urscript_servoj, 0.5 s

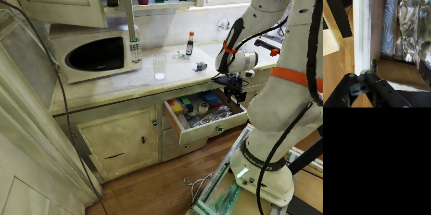R joints -28 17 -24 -143 -4 144 64, 207 -335 -90, -30 12 -95, 87 -37 -32, 62. Camera 53 457 518, 50 -53 -68, -73 -68 0
servoj([-0.4915, 0.3052, -0.4238, -2.4896, -0.0634, 2.5111, 1.1092])
rq_move(67)

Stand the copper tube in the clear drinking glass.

servoj([-0.5124, 0.3548, -0.4044, -2.4815, -0.0308, 2.5454, 1.0684])
